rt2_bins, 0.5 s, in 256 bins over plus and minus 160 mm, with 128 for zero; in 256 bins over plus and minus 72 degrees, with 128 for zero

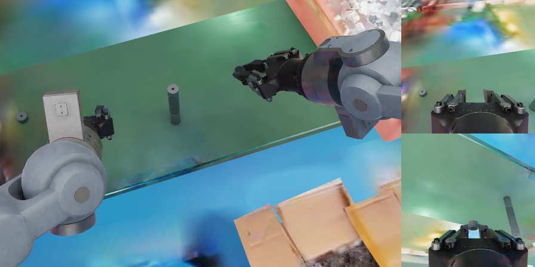R 602 -241 119, 65 33 -68, -45 89 0, 18. L 630 17 91, 72 -15 -68, -21 -98 0, 32. Camera 118 -4 911, 44 -15 -88, -32 -95 0

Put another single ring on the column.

0 133 203 140 128 128 131 227 157 206 97 129 128 159 174
